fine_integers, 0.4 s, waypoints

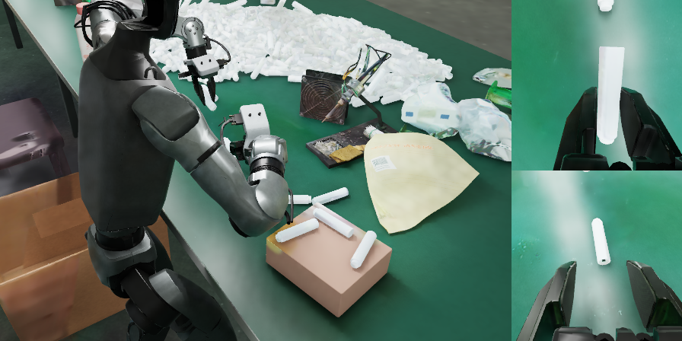R 221 31 68, 13 87 -48, 98 -20 -10, 43. L 240 240 75, 2 -35 -94, -99 12 -7, 17. Camera -211 -748 693, 40 68 -61, 86 -51 0
22063,3072,6783,-17604,-13532,-9448,4260,23959,23979,7518,19053,-21801,4189,1723

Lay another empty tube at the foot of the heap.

22754,7628,5388,-17541,-15300,-8576,4202,25651,35880,6330,23723,-19970,5115,372
